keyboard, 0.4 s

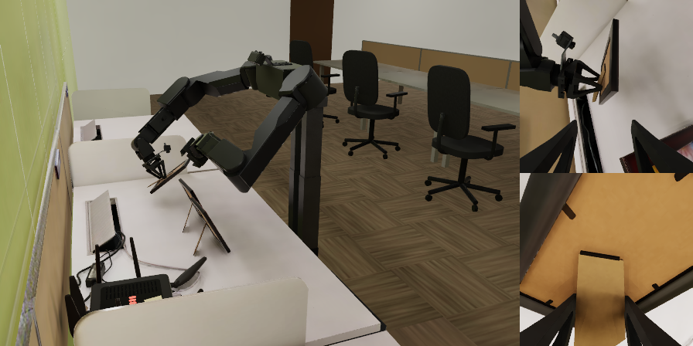R -418 707 1892, 54 83 -12, 45 -40 -80, 45. L -284 590 1784, -51 56 66, 73 68 -2, 53. Base. Camera 839, 0 34 94, 100 0 0

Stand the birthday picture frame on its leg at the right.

R> d6 r12 s23 k2 l3 x17 L> d1 f1 w8 e3 j2
